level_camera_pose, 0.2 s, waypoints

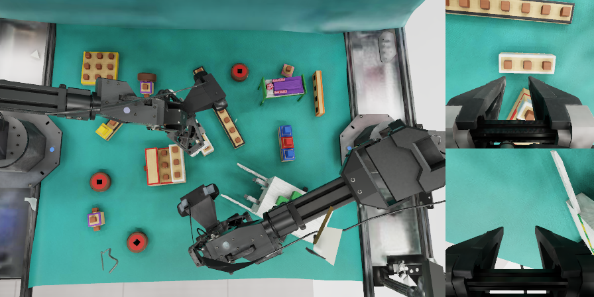R 43 749 -71, 11 99 4, 84 -11 52, 39. L -41 719 186, 26 95 14, 55 -3 -84, 27. Camera 826, 5 98 18, 100 -5 0
R511687232511599504584489552039 L490680297526595514555497416027

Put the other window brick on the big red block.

R511686232509600504580491560039 L491682293523596513553499415026
